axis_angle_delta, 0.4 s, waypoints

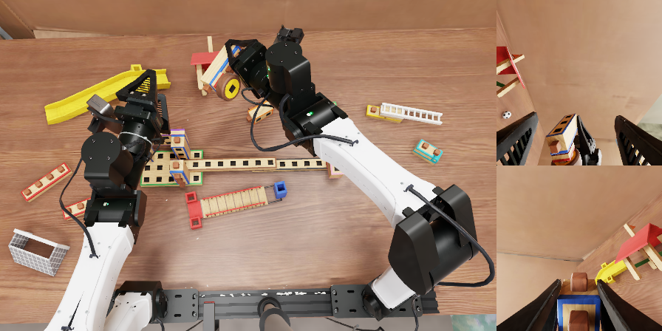R 477 52 295, 79 55 -26, -4 -38 -92, 31. L 387 201 308, 97 -25 -2, 2 1 100, 75. Camera 27 32 872, 34 0 -94, -2 -100 -1

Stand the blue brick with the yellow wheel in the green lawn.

right position: -0.9 8.8 1.5; rotation: 0.94 -0.01 0.34 23.4; gripper: 0.0
left position: -0.3 -0.5 -0.1; rotation: 0.03 -1.00 0.10 0.6; gripper: 7.6
